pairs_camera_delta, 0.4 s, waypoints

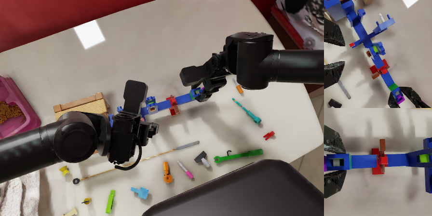R 125 -56 887, -25 31 92, -31 -92 23, 30. L -52 51 748, 14 -6 99, 97 20 -13, 31. Camera 942, 0 -24 -97

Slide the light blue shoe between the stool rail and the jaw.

R: position x=-4 y=+2 z=+2 rotation rx=+0.1 ry=-0.3 rz=-0.2 grip=-30 | L: position x=-20 y=+38 z=+7 rotation rx=+1.5 ry=+5.4 rz=+16.2 grip=-1
